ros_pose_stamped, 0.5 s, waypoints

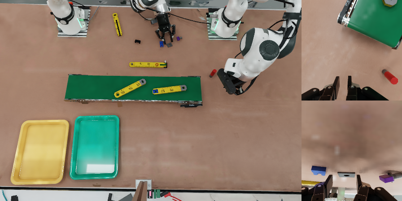R 110 140 19, 73 30 -62, -39 92 -1, 48. L 499 428 162, -1 0 -100, -91 -41 1, 20. Camera 865 19 1036, -32 1 -95, -1 100 1
right_pose: {position: {x: 0.1096, y: 0.1400, z: 0.0191}, orientation: {x: -0.180, y: 0.881, z: 0.082, w: 0.429}}
right_gripper: {position: 0.0482}
left_pose: {position: {x: 0.4988, y: 0.4281, z: 0.1624}, orientation: {x: 0.840, y: -0.542, z: -0.001, w: 0.003}}
left_gripper: {position: 0.0197}

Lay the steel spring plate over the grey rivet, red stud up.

right_pose: {position: {x: 0.1155, y: 0.1454, z: 0.0140}, orientation: {x: -0.181, y: 0.880, z: 0.083, w: 0.430}}
right_gripper: {position: 0.0485}
left_pose: {position: {x: 0.4988, y: 0.4281, z: 0.1624}, orientation: {x: 0.840, y: -0.542, z: -0.002, w: 0.003}}
left_gripper: {position: 0.0200}
